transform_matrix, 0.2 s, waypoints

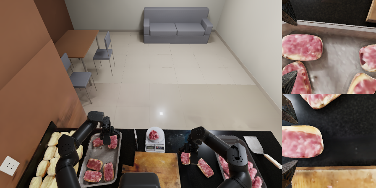R 429 -346 28, 1 0 -100, 8 100 0, 80. L 519 246 79, 0 0 -100, -14 99 -1, 95. Camera -43 -23 1188, 70 3 -71, 3 -100 -1
right matrix: -0.997 0.077 0.006 0.429 0.077 0.997 0.002 -0.346 -0.006 0.003 -1.000 0.028; gripper: 0.080
left matrix: -0.990 -0.141 0.002 0.519 -0.141 0.990 -0.005 0.246 -0.001 -0.005 -1.000 0.079; gripper: 0.095

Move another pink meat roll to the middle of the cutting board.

right matrix: -0.998 0.070 -0.002 0.427 0.070 0.998 -0.003 -0.345 0.002 -0.003 -1.000 0.018; gripper: 0.063
left matrix: -0.990 -0.141 0.000 0.519 -0.141 0.990 -0.005 0.246 0.001 -0.005 -1.000 0.079
